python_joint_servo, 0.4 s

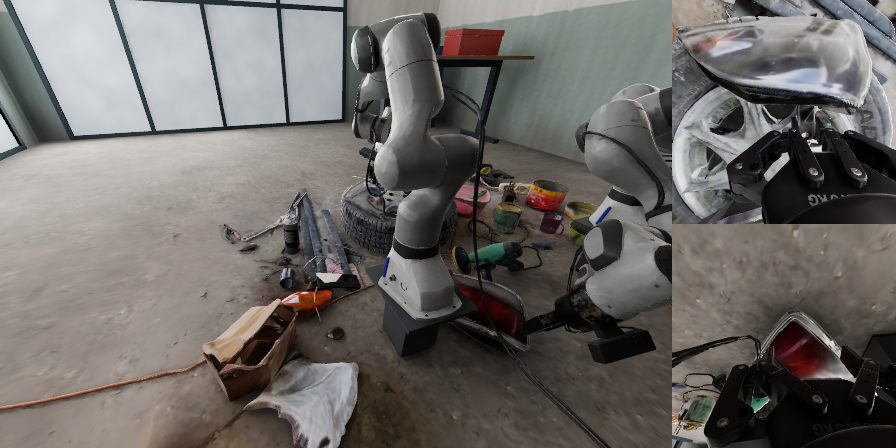R joints 88 69 40 -73 -59 105 150, -222 189 155, 38 -8 -92, 11 99 -3, 87. L joints 3 32 -22 -117 34 141 28, 562 267 236, 4 14 -99, 94 33 9, 25. Camera -492 829 740, 81 -28 -51, -33 -94 0
right.servo_j([1.544, 1.196, 0.703, -1.265, -1.027, 1.826, 2.611])
right.gripper.move(0.087)
left.servo_j([0.048, 0.551, -0.387, -2.035, 0.586, 2.462, 0.488])
left.gripper.move(0.025)

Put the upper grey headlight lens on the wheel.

right.gripper.move(0.088)
left.servo_j([0.007, 0.628, -0.365, -1.974, 0.622, 2.478, 0.445])
left.gripper.move(0.000)
